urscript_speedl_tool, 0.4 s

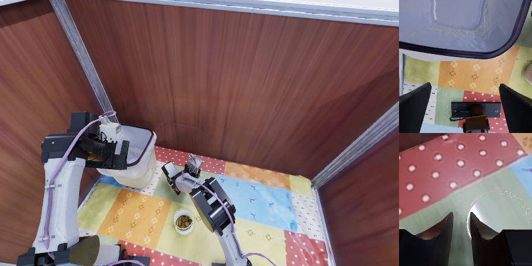R 12 843 463, 60 43 68, 75 0 -66, 21. L -303 559 339, 5 87 49, 100 0 -9, 87. Camera 871, 2 74 67, 100 -3 0

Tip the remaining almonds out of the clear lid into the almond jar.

speedl(in_tool([-0.001, 0.000, 0.001, 0.00, 0.00, 0.00]), a=5) # right
rq_move(195) # right
speedl(in_tool([0.000, 0.000, 0.000, 0.00, 0.00, 0.00]), a=5) # left
rq_move(0) # left
